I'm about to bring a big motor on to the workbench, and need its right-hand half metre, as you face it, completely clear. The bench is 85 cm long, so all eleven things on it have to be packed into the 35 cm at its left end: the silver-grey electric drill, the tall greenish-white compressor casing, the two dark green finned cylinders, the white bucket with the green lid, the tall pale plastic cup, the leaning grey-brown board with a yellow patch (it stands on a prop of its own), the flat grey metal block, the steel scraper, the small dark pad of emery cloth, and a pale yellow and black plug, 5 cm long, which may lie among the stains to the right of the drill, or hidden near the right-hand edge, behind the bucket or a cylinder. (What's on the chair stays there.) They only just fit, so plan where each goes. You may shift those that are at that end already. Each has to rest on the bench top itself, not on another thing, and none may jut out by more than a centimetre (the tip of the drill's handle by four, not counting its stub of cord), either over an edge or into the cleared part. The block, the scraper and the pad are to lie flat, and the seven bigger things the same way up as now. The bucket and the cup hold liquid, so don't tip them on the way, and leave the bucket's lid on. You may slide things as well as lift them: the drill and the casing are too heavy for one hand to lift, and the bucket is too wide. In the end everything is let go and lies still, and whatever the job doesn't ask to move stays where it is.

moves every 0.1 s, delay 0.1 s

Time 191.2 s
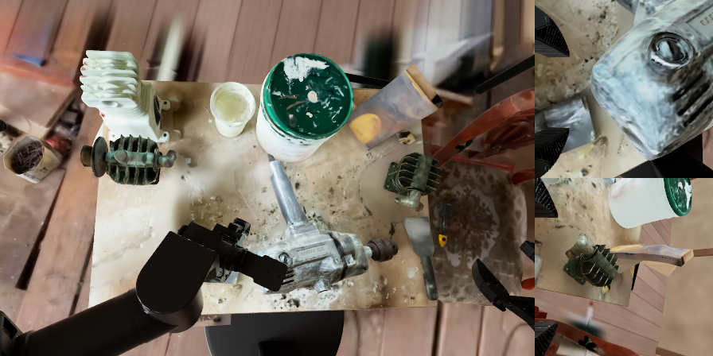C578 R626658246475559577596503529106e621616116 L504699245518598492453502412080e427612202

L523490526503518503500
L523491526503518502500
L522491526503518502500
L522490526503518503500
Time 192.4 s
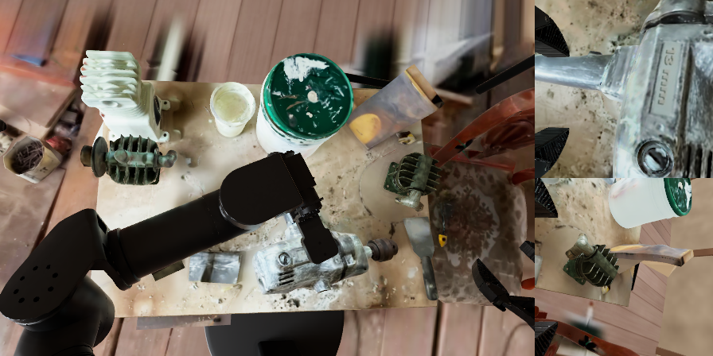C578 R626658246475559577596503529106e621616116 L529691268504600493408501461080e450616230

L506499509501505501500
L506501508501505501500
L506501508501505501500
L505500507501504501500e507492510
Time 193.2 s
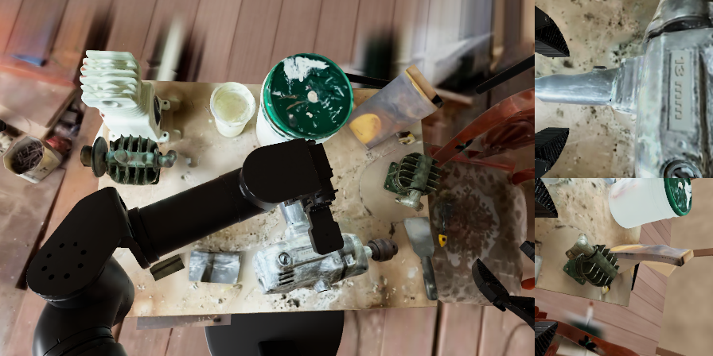C578 R626658246475559577596503529106e621616116 L533693272501600495404500473080e457614236

L502499503
hold
hold
L500498501
L500498501
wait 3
L500513499
L500524499
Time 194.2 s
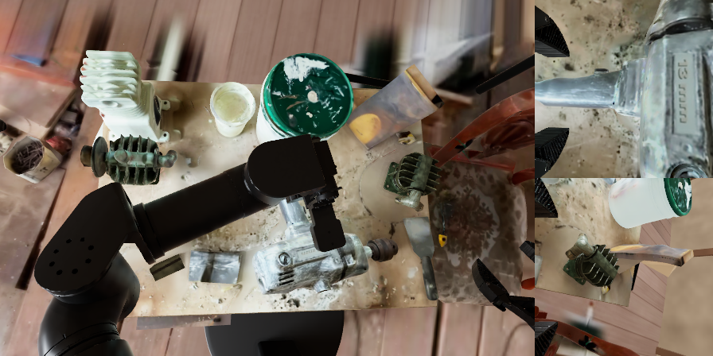C578 R626658246475559577596503529106e621616116 L534693274501600495404500474080e458614237

L499521496
L500518496
L501518498
L500519497
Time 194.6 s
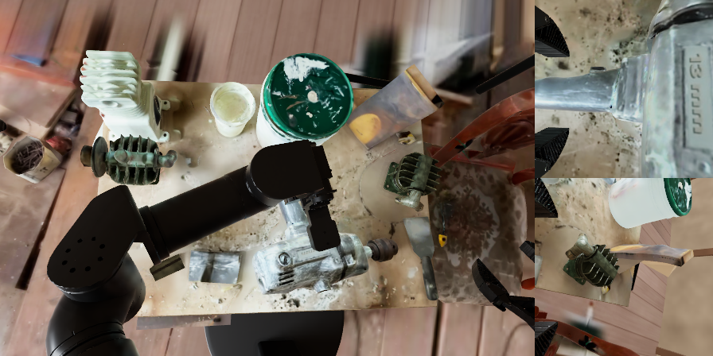C578 R626658246475559577596503529106e621616116 L534701273501600495404500474080e460616237

L500516498
L500511498
L500509497
L500508498
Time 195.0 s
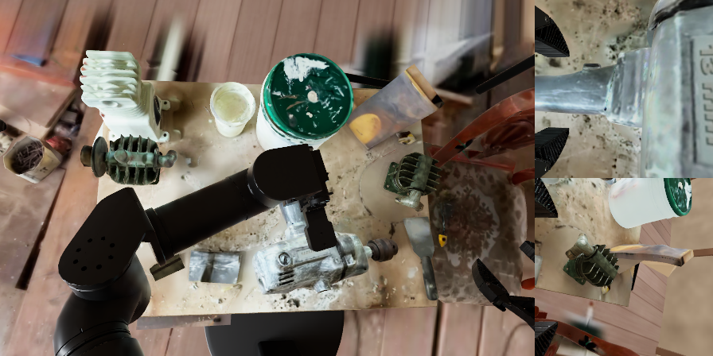C578 R626658246475559577596503529106e621616116 L534706273501600495404499473080e461618236

L500509498
L500509498
L500508498
L500507498
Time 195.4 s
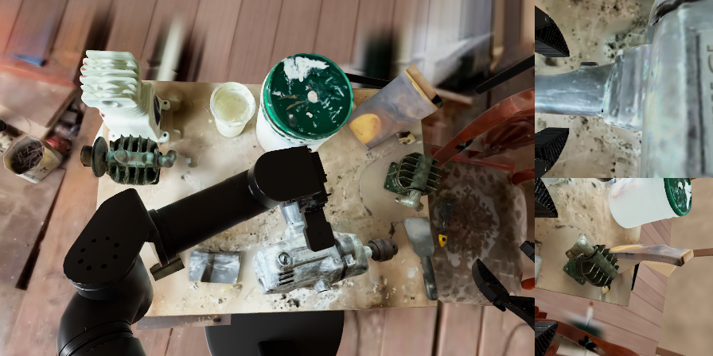C578 R626658246475559577596503529106e621616116 L534708273501600495404499473080e462618236

L500506498
L500504498500500500460
L500502499500500500460
L500501499500500500460
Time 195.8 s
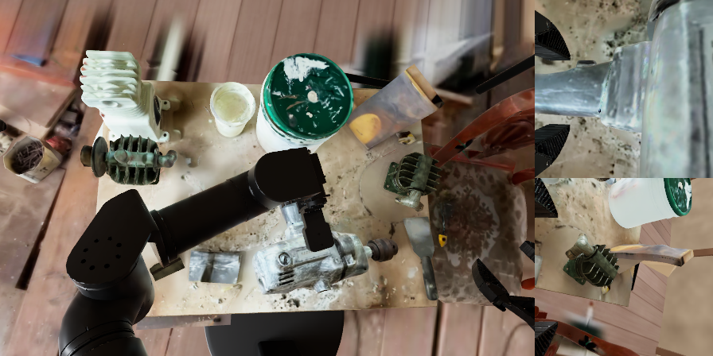C578 R626658246475559577596503529106e621616116 L534709272501600495404499473054e462619236

L500501499500500500460
L500501499500500499460
L500501499500500499460
L500501499500500500460
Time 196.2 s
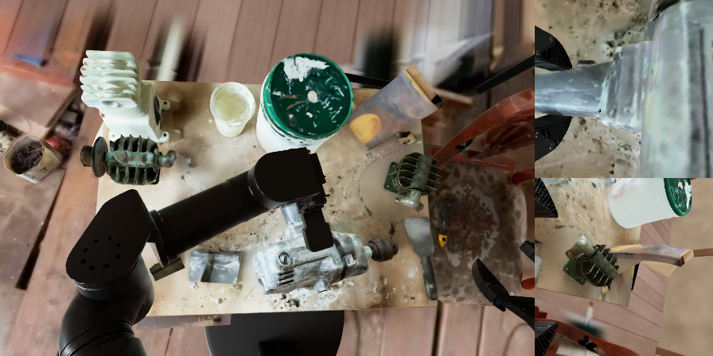C578 R626658246475559577596503529106e621616116 L534710272501600495404500473049e462619236

hold
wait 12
L497500497500498500490
L494500494500496500490
L489499489499492500490
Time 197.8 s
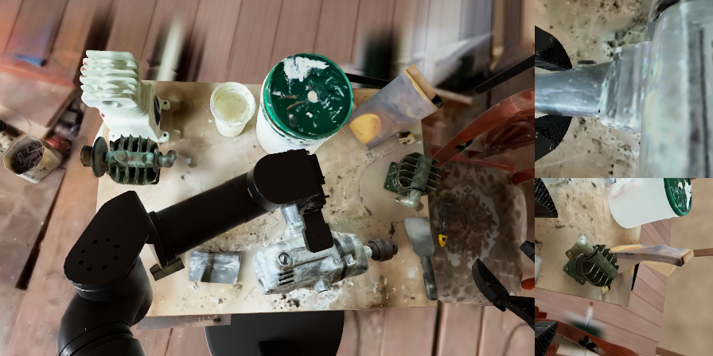C578 R626658246475559577596503529106e621616116 L533710272501600496404500470049e460619234

L486499486499490500490
L484499483499488500490
L484499482499487500490
L484499480499486500490
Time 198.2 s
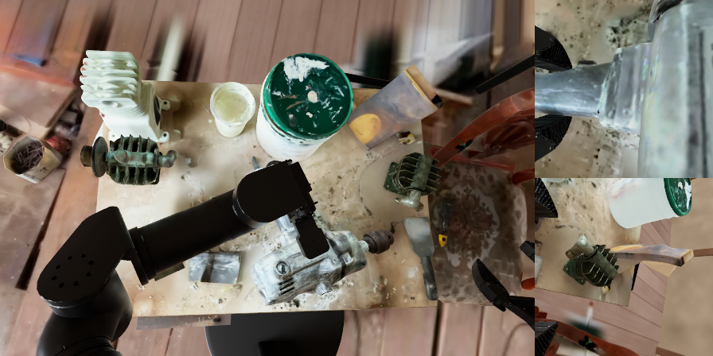C578 R626658246475559577596503529106e621616116 L526709267502600496411500454049e453621229

L484499480499485499490
L483500480499485499490
L482499482499485500490
L483499484500486500490
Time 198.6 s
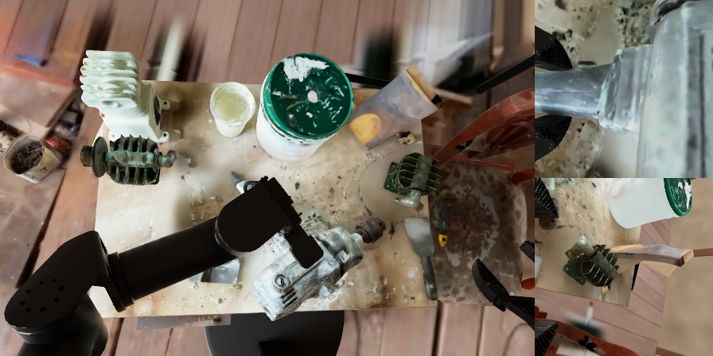C578 R626658246475559577596503529106e621616116 L518709261503600496424500435049e445622221

L484500488500488500490
L489500493500493500490
L489500496499495500490
L487500496499494500490
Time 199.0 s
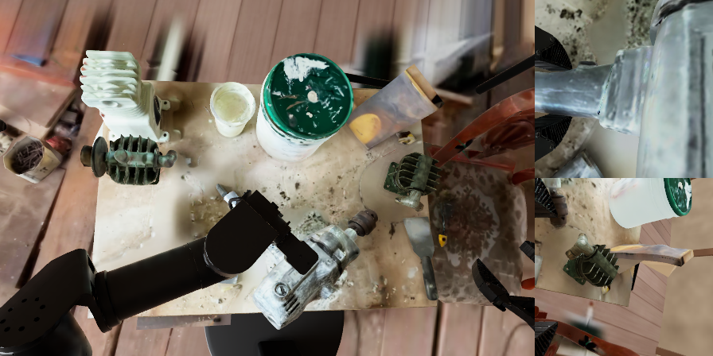C578 R626658246475559577596503529106e621616116 L515709257505600496431500427049e441622216

L487500497500494501490
L487500499500495502490
L487500500500495501490
L486500500500495501490
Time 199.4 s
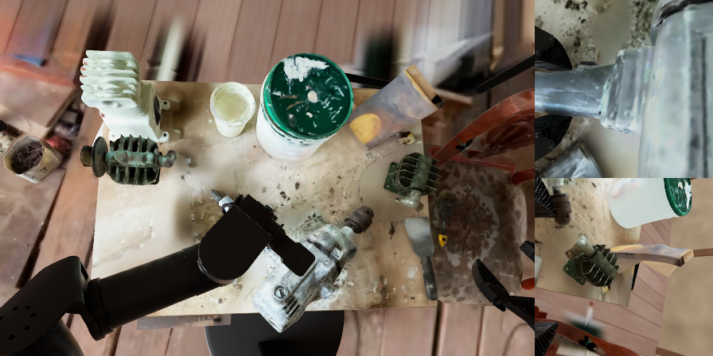C578 R626658246475559577596503529106e621616116 L512709255505600496436500423049e439621214

L488500502501496502490
L489500502501497502490
L487500502500496502490
L488500503500496501490
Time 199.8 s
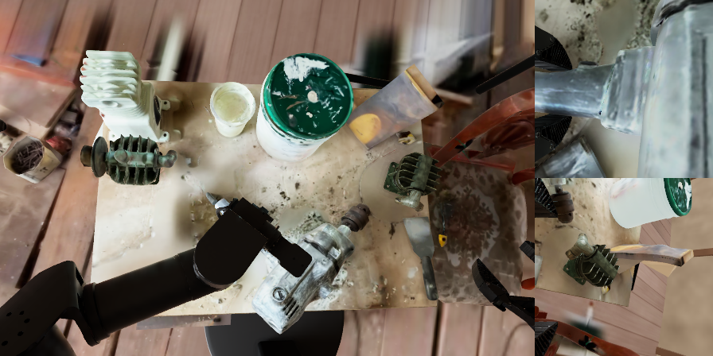C578 R626658246475559577596503529106e621616116 L511709254505600496438500421049e438621213

L490500503500497501490
L492500504
L492500504
L492500504
L492500504
L492500504
L492500504
L492500504
L492500504
L492500504
L492500504
L492500504
L487500507
L482500509
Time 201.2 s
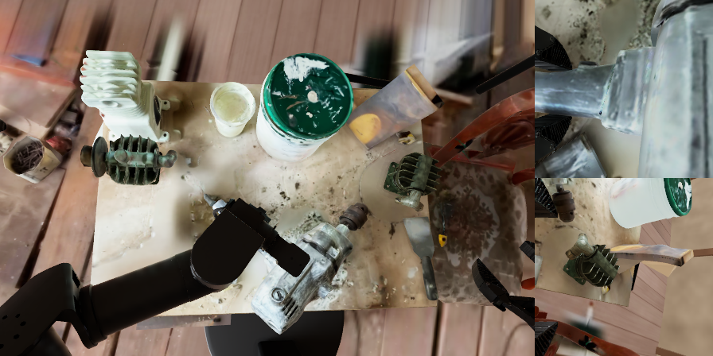C578 R626658246475559577596503529106e621616116 L510709254506600496439500421049e437620212

L475500512501497502490
L470500514501496503490
L465500516501495503490
L463500517501495503490
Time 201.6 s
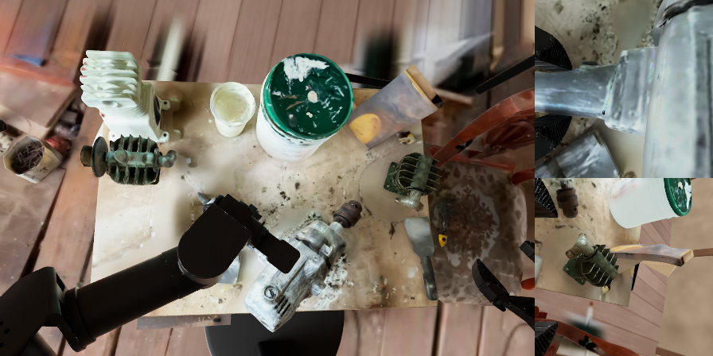C578 R626658246475559577596503529106e621616116 L504709256506600495440500420049e434617211

L461499516501494503490
L461499514502494503490
L461499512502493502490
L463500510501493502490
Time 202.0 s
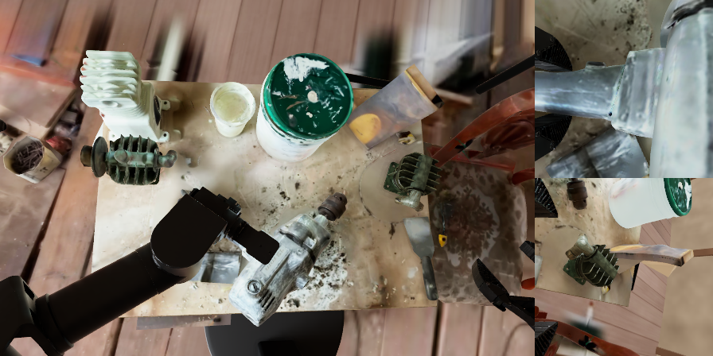C578 R626658246475559577596503529106e621616116 L492709259506600496445500417049e430613208

L463500508501493502490
L462500507501492502490
L461499506501492503490
L461499506500492503490
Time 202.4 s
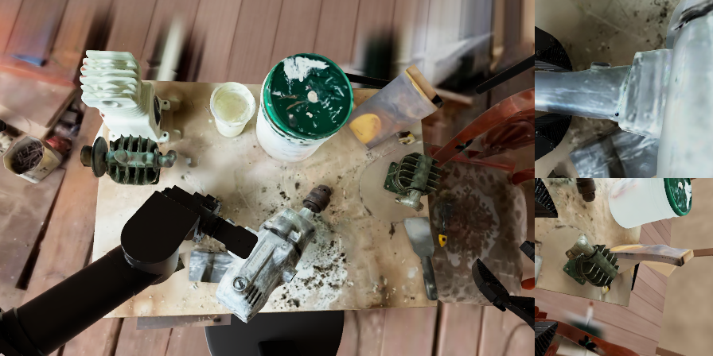C578 R626658246475559577596503529106e621616116 L484709260506600496450500414048e426609205

L500500500500500500490
L500500500500500500490
L513500501
L513500502
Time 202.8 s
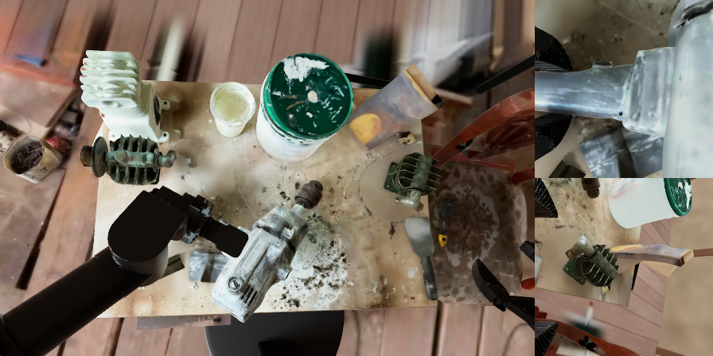C578 R626658246475559577596503529106e621616116 L481710259506600496452499412048e425608204

L516499501
L522499501
L520499501e505506505
L518499500500501497490e504505504
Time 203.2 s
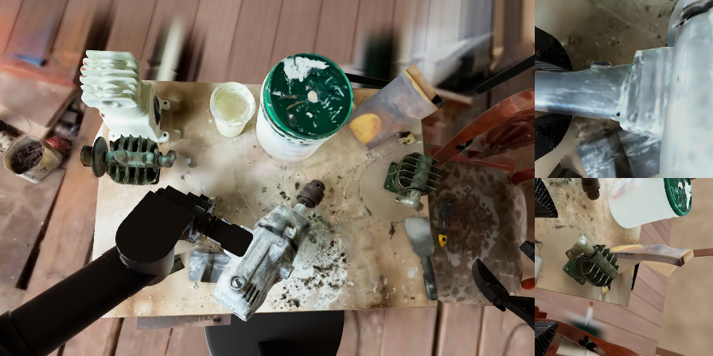C578 R626658246475559577596503529106e621616116 L482710259505600496452499412048e426609204

L516499501501502497490
L517499501501502497490e503504504
L515499501500501497490
L512498499
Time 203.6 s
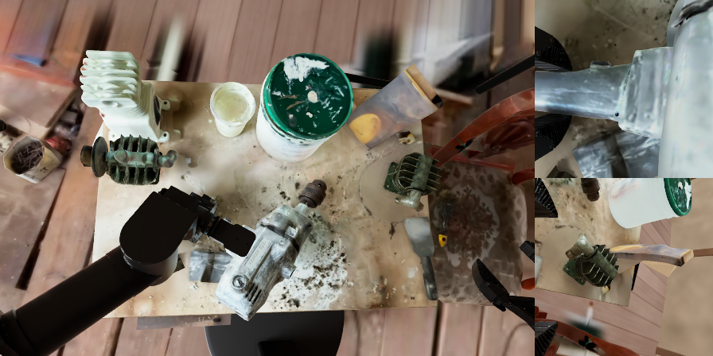C578 R626658246475559577596503529106e621616116 L483710260506600496452500412048e427610205

L510498499
L510499499
L510499499
L505498500
L501497502
L495497503
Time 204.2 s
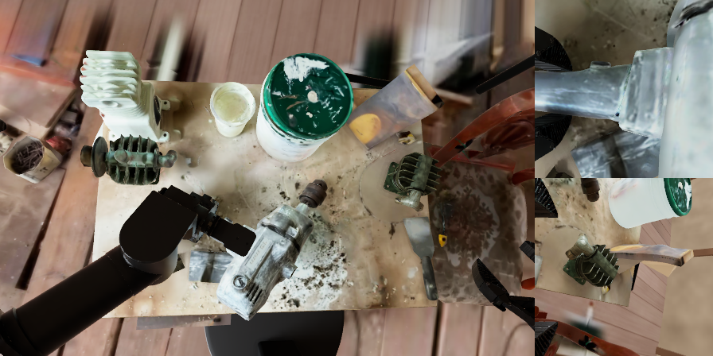C578 R626658246475559577596503529106e621616116 L484710260507600496452500412048e426610205

L490497504
L485497505501499500490
L481497507
L478497508501497502490
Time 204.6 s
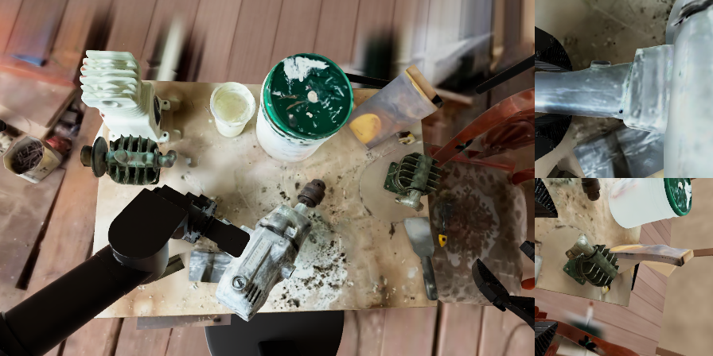C578 R626658246475559577596503529106e621616116 L482710259510599495451501413048e425608204

L477497509501496502490
L476497509501496502490
L474497509501496502490
L474497509501496502490
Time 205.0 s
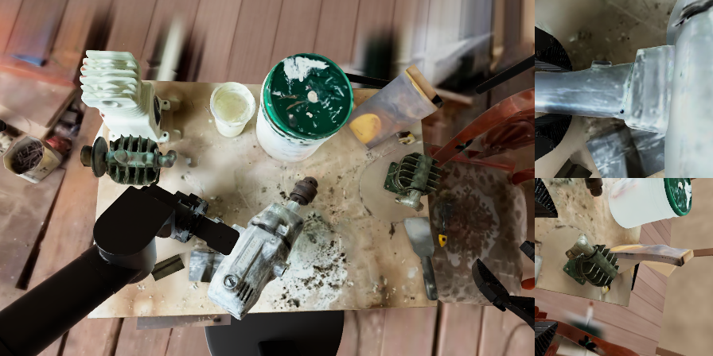C578 R626658246475559577596503529106e621616116 L476710260510599495453500412048e424606202

L475497508501496502490
L475498508502496502490
L475498508502496502490
L475498507501496502490
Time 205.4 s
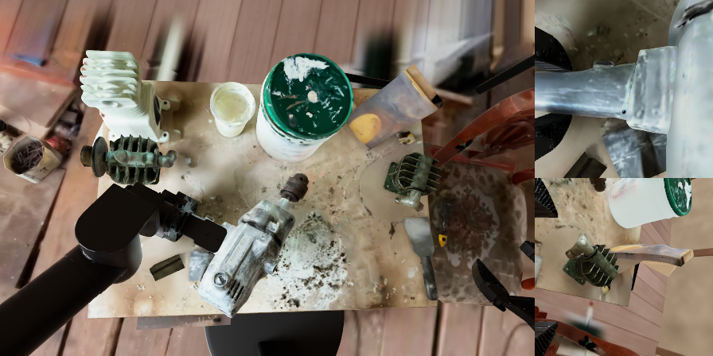C578 R626658246475559577596503529106e621616116 L471710261511599495455501411048e423604201

L474498507501496503490
L473498506501496503490
L473498506501496502490
L473498505501496502490
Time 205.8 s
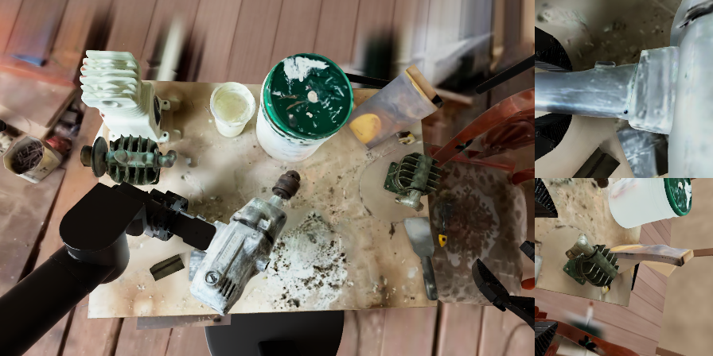C578 R626658246475559577596503529106e621616116 L466710261511599496457501410048e422602199

L473498505501496503490
L473498505501495503490
L473498504501495502490
L472498504501495502490
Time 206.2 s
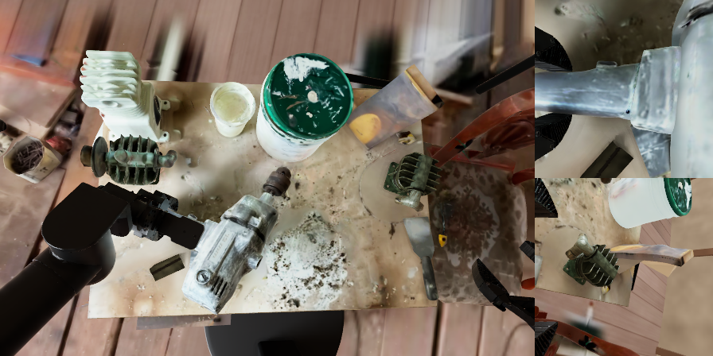C578 R626658246475559577596503529106e621616116 L460709261511599496460501408048e421600198

L472498504501495503490
L477498504500496503490
L480498504500497503490
L480498504501497502490
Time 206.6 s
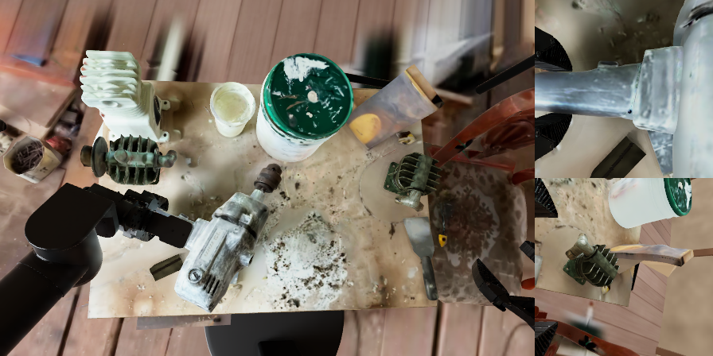C578 R626658246475559577596503529106e621616116 L456710261511599496462501407048e420599197

L479498503501496502490
L479498503501496503490
L481498503500496503490
L481498503500496503490
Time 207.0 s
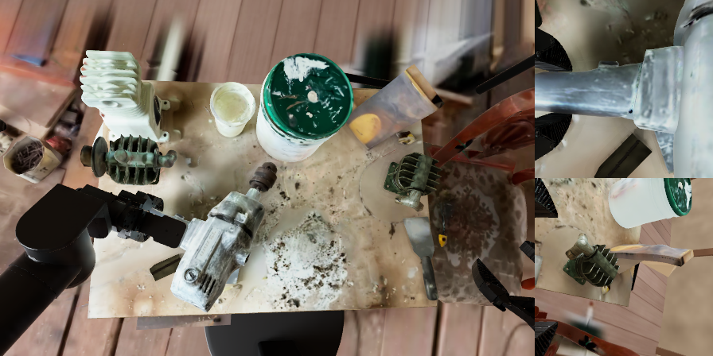C578 R626658246475559577596503529106e621616116 L453710261511599497464501407048e419598196

L480498503501496503490
L481498503501497503490
L484498504501497503490
L487498504501498502490
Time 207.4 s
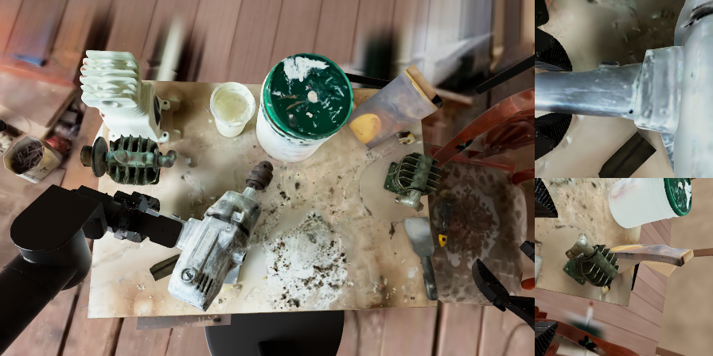C578 R626658246475559577596503529106e621616116 L451710261511599497465501406048e419598196

L487498504501498502490
L487498504501498502490
L487498504500498503490
L487498504500498503490
